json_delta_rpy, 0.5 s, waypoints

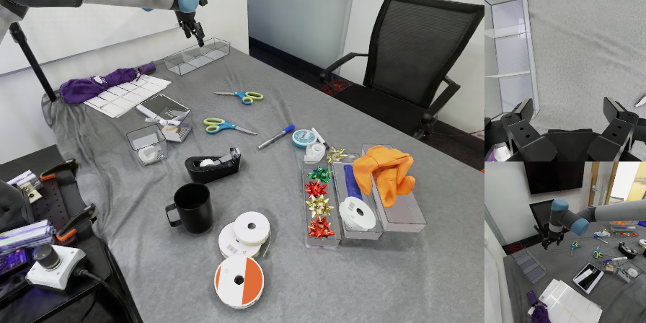R 796 384 175, 24 14 -96, 8 -99 -13, 85. Camera 265 -725 609, 40 62 -68, 81 -58 -5

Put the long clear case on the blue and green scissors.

{"arm": {"position": {"x": 0.6, "y": 78.6, "z": -67.7}, "rotation": {"roll": 0.8, "pitch": -1.2, "yaw": 5.1}}}
